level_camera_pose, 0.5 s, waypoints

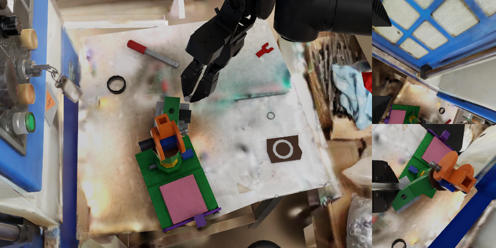R 14 857 407, -31 90 -31, -79 -6 62, 10. L -209 511 -73, -32 84 44, 81 0 59, 108. Camera 1039, 0 93 37, 100 0 0
R504714352469590469421494562010 L448628232468584544581500559108

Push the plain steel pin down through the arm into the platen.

R498708352449569448427498569000
